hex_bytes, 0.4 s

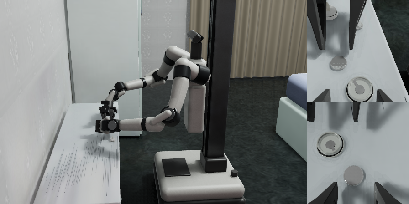R -272 806 1850, -3 68 -73, -100 2 6, 31. L -255 796 1771, 4 44 90, 100 0 -5, 39. Base. Camera 826, 0 34 94, 100 0 0

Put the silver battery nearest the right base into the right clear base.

8318088167F681A7EAA2C7D48108138017F9805928800800800
